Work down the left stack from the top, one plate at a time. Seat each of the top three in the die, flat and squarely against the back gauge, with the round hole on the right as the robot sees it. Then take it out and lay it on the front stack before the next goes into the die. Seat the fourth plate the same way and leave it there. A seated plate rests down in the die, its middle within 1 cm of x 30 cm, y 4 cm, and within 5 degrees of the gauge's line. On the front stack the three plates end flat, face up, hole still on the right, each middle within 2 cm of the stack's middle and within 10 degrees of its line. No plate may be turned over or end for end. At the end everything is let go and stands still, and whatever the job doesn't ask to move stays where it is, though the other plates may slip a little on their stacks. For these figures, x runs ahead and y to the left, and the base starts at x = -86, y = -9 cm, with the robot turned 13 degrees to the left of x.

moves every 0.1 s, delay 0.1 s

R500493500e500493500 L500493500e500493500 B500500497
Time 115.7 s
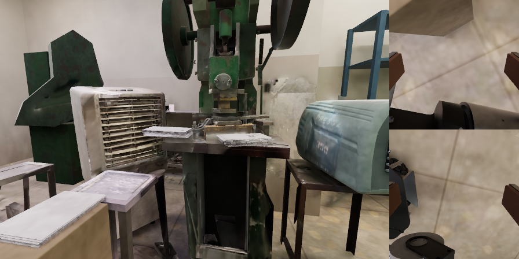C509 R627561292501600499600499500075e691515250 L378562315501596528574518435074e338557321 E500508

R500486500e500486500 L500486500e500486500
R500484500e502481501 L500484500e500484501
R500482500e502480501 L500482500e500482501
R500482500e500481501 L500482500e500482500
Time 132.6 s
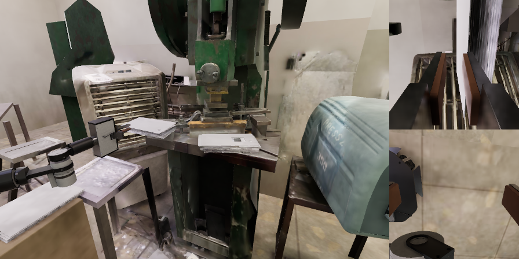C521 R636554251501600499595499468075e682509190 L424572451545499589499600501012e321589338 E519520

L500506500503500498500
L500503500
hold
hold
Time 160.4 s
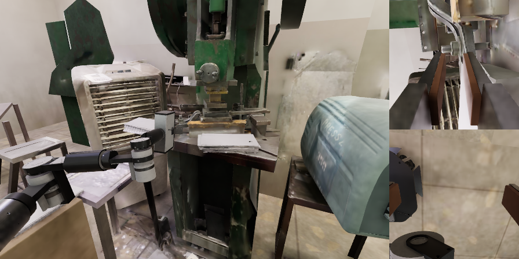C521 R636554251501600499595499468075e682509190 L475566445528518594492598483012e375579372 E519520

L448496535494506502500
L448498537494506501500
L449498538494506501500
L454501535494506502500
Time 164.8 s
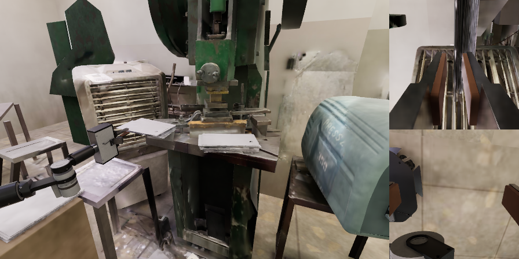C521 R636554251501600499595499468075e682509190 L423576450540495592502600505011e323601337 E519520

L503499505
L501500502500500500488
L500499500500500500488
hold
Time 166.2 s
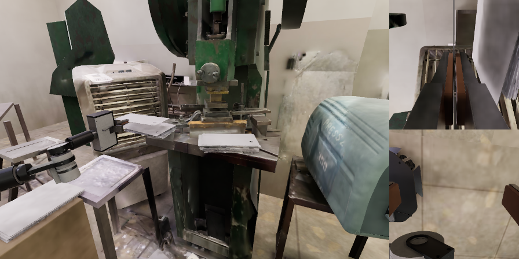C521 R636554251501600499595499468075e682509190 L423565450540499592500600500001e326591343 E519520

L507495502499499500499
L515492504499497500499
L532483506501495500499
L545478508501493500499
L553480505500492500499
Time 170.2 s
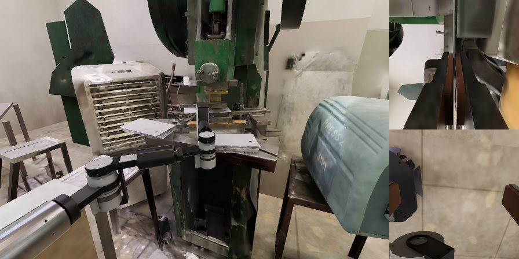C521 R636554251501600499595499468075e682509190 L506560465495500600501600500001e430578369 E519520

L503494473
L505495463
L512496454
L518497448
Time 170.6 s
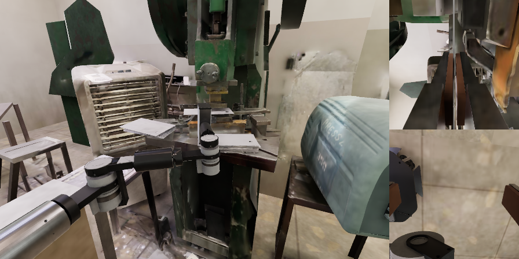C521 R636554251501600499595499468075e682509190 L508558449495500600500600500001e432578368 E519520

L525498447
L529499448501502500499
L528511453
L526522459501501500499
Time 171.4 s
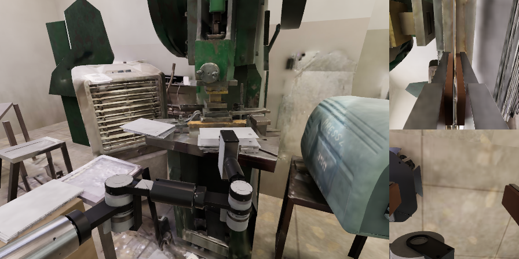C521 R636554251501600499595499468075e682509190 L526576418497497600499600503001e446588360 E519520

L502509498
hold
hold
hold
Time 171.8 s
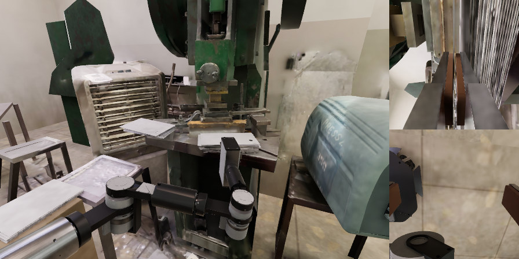C521 R636554251501600499595499468075e682509190 L526578417497497600499600503001e446589360 E519520

L500504500501501500499
L500509500
L500506500501500499514
L500501500501500499511
hold
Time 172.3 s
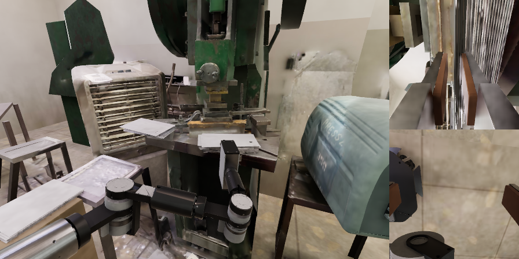C521 R636554251501600499595499468075e682509190 L526580417498495600500600505011e446590360 E519520

hold
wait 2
L500500496
L500500491
L500499490
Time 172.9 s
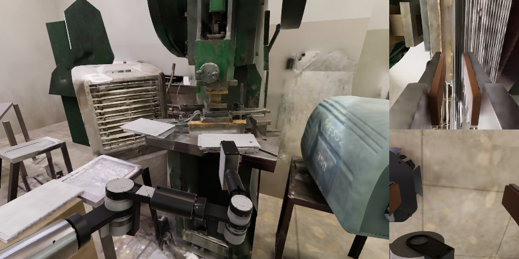C521 R636554251501600499595499468075e682509190 L526580416498495600500600505012e446590360 E519520

L500498490
L500493495
L500489500
L500493507
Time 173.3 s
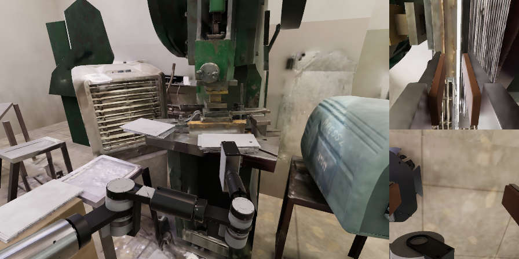C521 R636554251501600499595499468075e682509190 L526579413498495600500600505012e447590359 E519520

L501498513e497490504
L500499514e497490504
L500498513
L500499507
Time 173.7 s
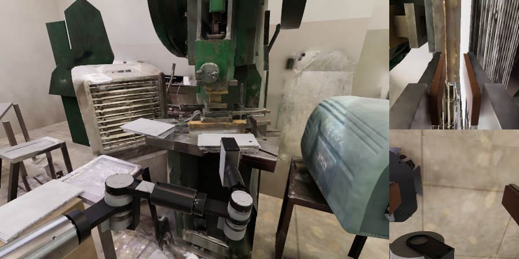C521 R636554251501600499595499468075e682509190 L526578419498495600500600505012e446587360 E519520

hold
hold
hold
L499500496
L499501492
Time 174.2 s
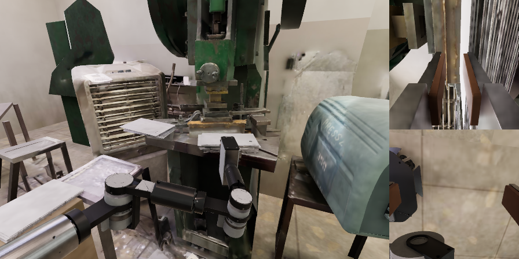C521 R636554251501600499595499468075e682509190 L526578418498495600500600505012e446586361 E519520

L499495492
L497488494499501501500
L484488504498503501500
L472490514497504501500
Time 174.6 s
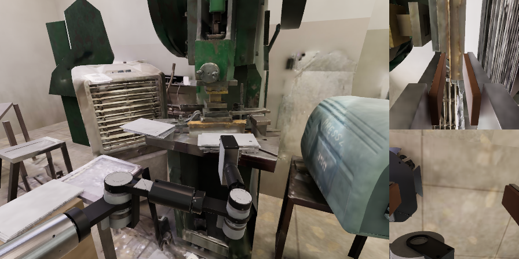C521 R636554251501600499595499467075e682509190 L523574417500497600499600503012e440585363 E519520

L459490523496506501500
L450489528495507501500
L446489530495507501500
L446489530495507501500
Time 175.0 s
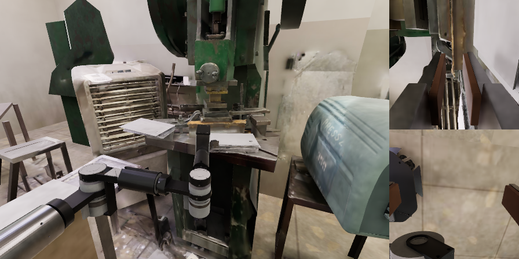C521 R636554251501600499595499468075e682509190 L503570428512504599497600496012e414583372 E519520

L445490529494507502500e426489508
L445491529494507501500e425489502
L444491529495506501500
L443493529495507501500
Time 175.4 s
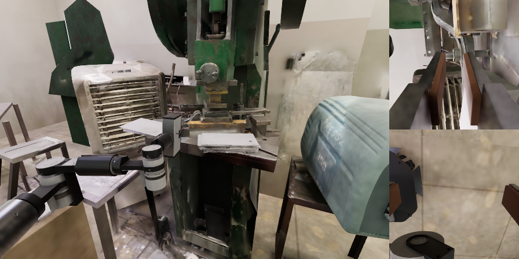C521 R636554251501600499595499468075e682509190 L480567441523513596494599488012e382580373 E519520

L443495528495507501500
L442497528495506502500
L443499527494507501500
L442501527494507501500
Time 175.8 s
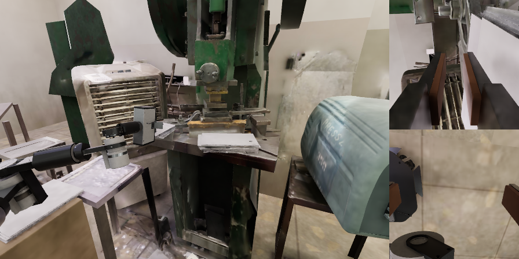C521 R636554251501600499595499468075e682509190 L456566453535522591490597480012e355578365 E519520

L446502525495506501500
L451503523495506501500
L468509515497503501500
L484513507
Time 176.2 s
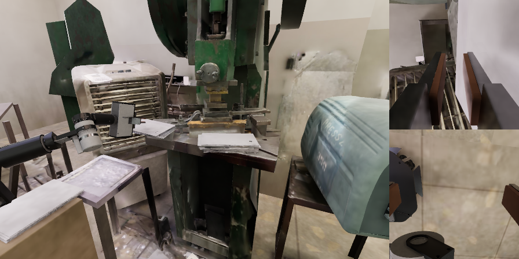C521 R636554251501600499595499468075e682509190 L437568462542529586487596474012e339577357 E519520

L494513502
L498511500
L500506500
hold
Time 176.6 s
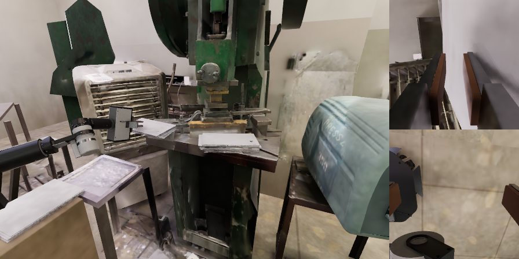C521 R636554251501600499595499468075e682509190 L436572463542529586487596475012e337579355 E519520

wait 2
L500501499
L499500498
L498500496
L498501496
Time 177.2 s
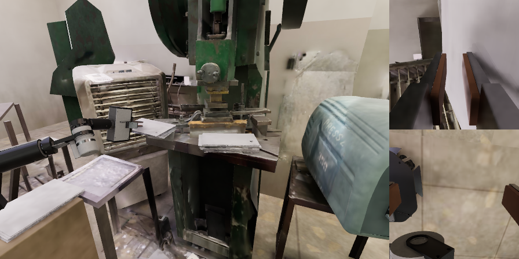C521 R636554251501600499595499468075e682509190 L435572462542529586487596475011e336579355 E519520

L498501496
L498500495
L498497496
L498494496
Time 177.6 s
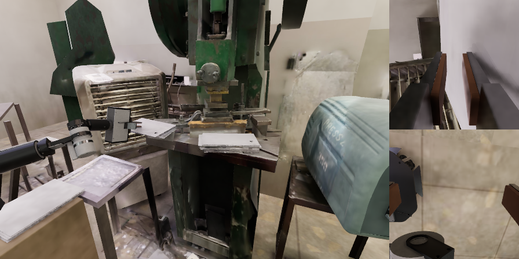C521 R636554251501600499595499468075e682509190 L434572460542529586487596474011e334579353 E519520

L493496491502501499500
L488498487504502498500
L480501481507502496500
L474501476509501495500
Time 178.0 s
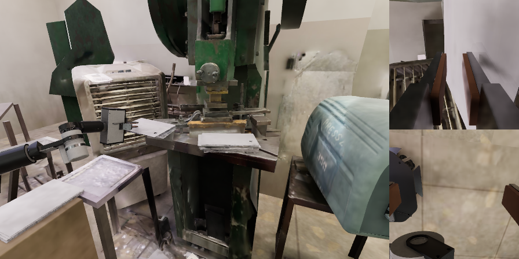C521 R636554251501600499595499467075e682509190 L430570454546521587490598482011e328582347 E519520

L478507481508500496500
L486508488508501496500
L493511494509501496500
L497513498509500496500
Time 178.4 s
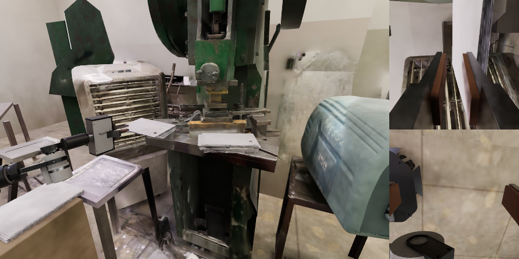C521 R636554251501600499595499468075e682509190 L422572448547504588497600496011e320591336 E519520

L500513499507500497500
L500511500506500497500
L500507500503500498500
L500504500
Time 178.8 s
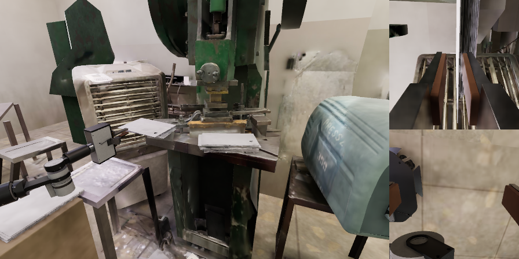C521 R636554251501600499595499468075e682509190 L423577447547495588502600505011e321601333 E519520

hold
hold
L502499504
L504498508
L505498509
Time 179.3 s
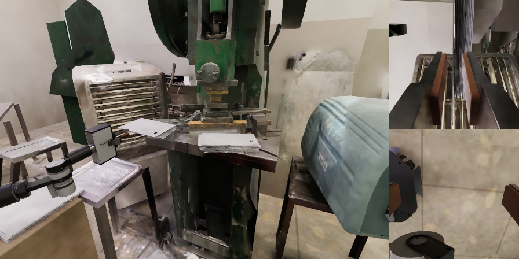C521 R636554251501600499595499468075e682509190 L423577449547495588502600505011e322602334 E519520

L505498509
L503498507
L502499505
L502499502500500501488
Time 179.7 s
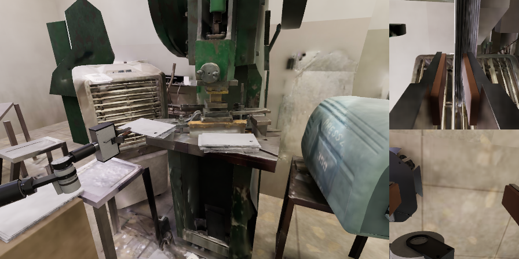C521 R636554251501600499595499468075e682509190 L425576452547495588502600505011e324602337 E519520

L501499500500500501488
hold
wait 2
L499488499
L499477498498500501499
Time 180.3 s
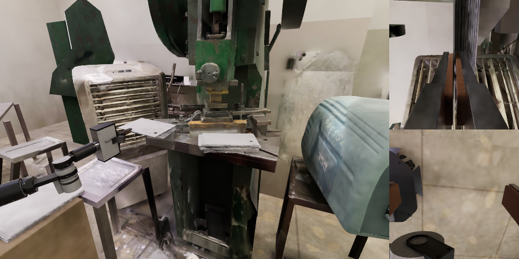C521 R636554251501600499595499468075e682509190 L425575452547496588501600504001e324599338 E519520

L499473498497500501499
L499471498497500501499
L499483499
L499493499
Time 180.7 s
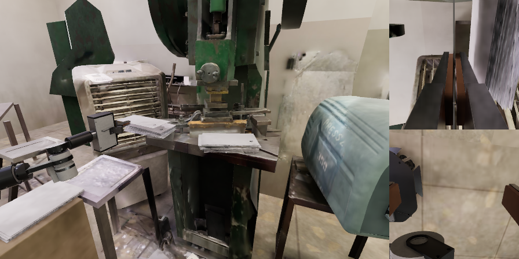C521 R636554251501600499595499468075e682509190 L425565452547500588500600500001e323591340 E519520

hold
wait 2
L508495502500498500499
L516491504500497500499
L532483505501494499499
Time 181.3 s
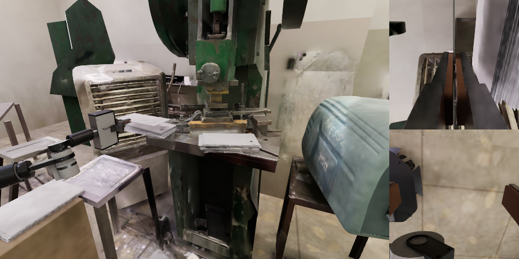C521 R636554251501600499595499468075e682509190 L428564453545500589500600500001e328590345 E519520

L543477507501490499499
L553479504500491500499
L556483502500490500499
L558491499501490500499
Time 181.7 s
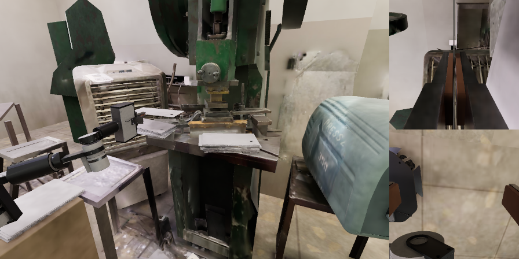C521 R636554251501600499595499468075e682509190 L445557455530500595500600500001e347589360 E519520

L559497497501490500499
L558500496500490499499
L559502494500490499499
L558503494500490500499
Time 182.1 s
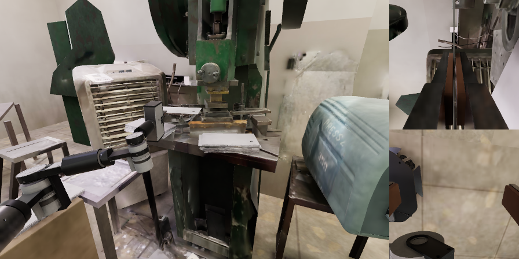C521 R636554251501600499595499468075e682509190 L472557454511500599500600500001e385585372 E519520

L558502494500490500499
L558502501501490500499
L558502506501492500499
L546502514500496500499
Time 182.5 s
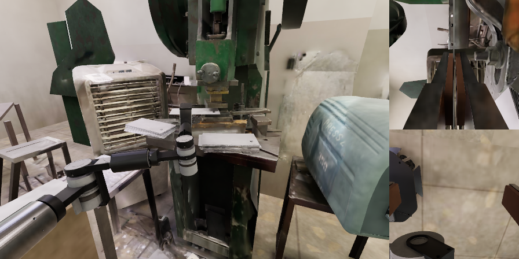C521 R636554251501600499595499468075e682509190 L494558455497500600500600500001e414581373 E519520

L535502522
L518501521
L505501517
L500501509
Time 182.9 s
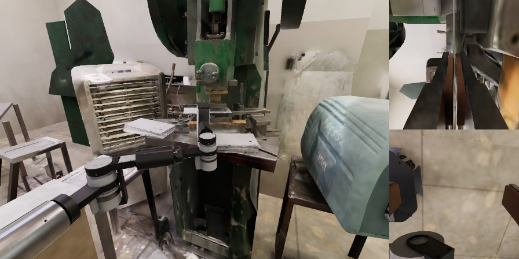C521 R636554251501600499595499468075e682509190 L506559464495500600500600500001e430578369 E519520

hold
hold
hold
L500500503
L500501505
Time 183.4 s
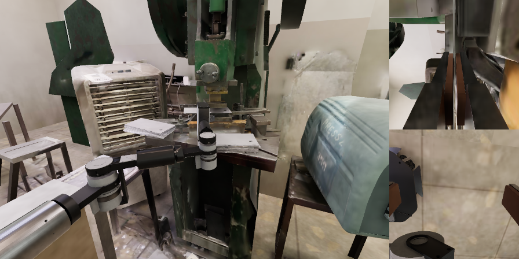C521 R636554251501600499595499468075e682509190 L506560465495500600500600500001e430578369 E519520

L500501504
L500500504
L500500502500499500514
L500500500500499500511
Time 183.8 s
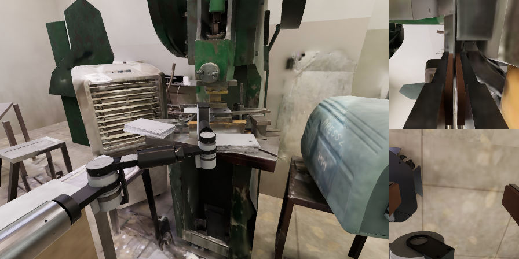C521 R636554251501600499595499468075e682509190 L506560467494499600500600501005e431578369 E519520

hold
hold
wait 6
L501499490
L501498479
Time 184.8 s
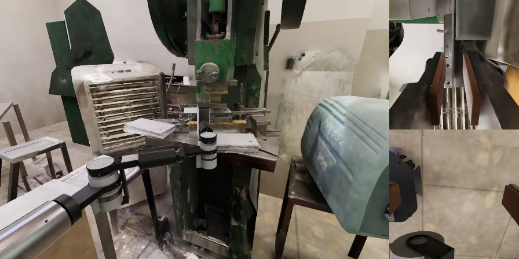C521 R636554251501600499595499468075e682509190 L506560466494500600500600501012e431578369 E519520

L502493469
L503489461
L503489467
L503491475
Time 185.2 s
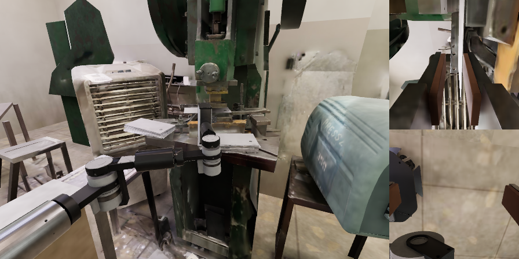C521 R636554251501600499595499468075e682509190 L506557452494500600500600500012e430578369 E519520

L502495487
L501498497
hold
hold
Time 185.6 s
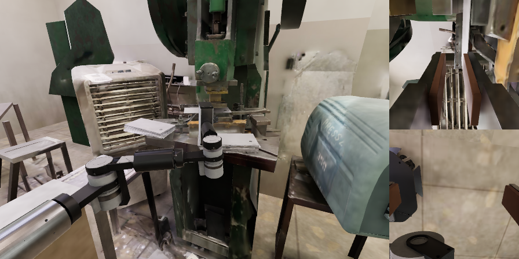C521 R636554251501600499595499468075e682509190 L507555447494500600500600500012e431577369 E519520

hold
hold
hold
hold
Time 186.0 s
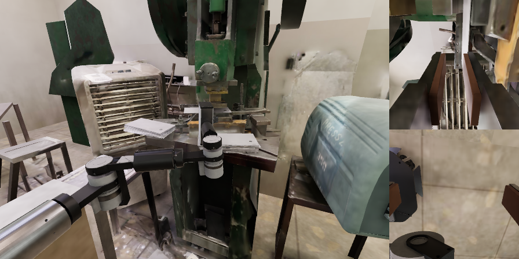C521 R636554251501600499595499468075e682509190 L507555447494500600500600500012e431577369 E519520

hold
hold
hold
hold
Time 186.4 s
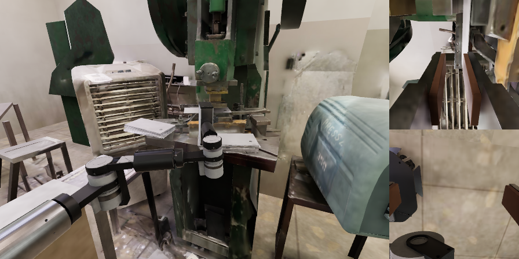C521 R636554251501600499595499468075e682509190 L507555447494500600500600500012e431577369 E519520

hold
hold
hold
hold
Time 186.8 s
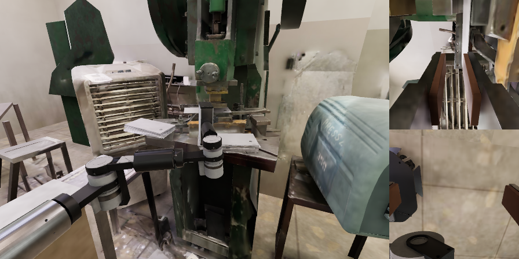C521 R636554251501600499595499468075e682509190 L507555447494500600500600500012e431577369 E519520

done
